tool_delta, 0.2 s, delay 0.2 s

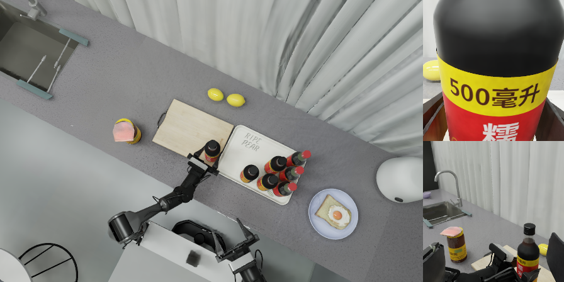R 49 986 -66, -46 2 89, 89 4 46, 79. L 5 1252 226, 52 21 83, 85 1 -53, 64. Camera 1418, 0 98 21, 100 0 0

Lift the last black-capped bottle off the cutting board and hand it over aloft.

R487498509502495504501 L572521448483514499460
